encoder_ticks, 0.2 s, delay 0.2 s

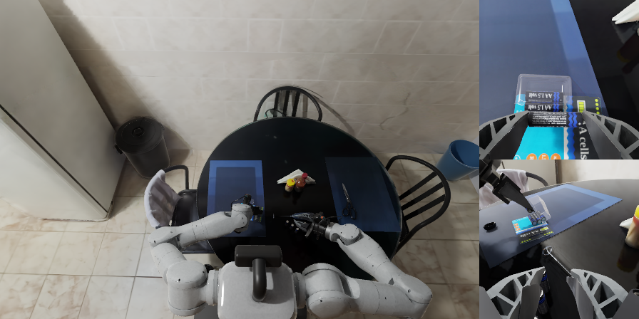R joints -112 -13 75 -104 56 -9 30, 366 -227 85, 51 73 -46, 80 -60 -8, 28. L joints 45 -58 -15 -108 -103 22 69, 437 5 58, 55 -18 -82, -18 -98 9, 50. Camera -139 45 1331, 56 1 -83, 2 -100 0
776,1900,2896,869,2682,1944,2384,28,2558,1393,1876,818,879,2298,2830,50

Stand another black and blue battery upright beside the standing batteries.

844,1764,2860,886,2703,1923,2439,29,2597,1444,1811,768,822,2250,2695,45
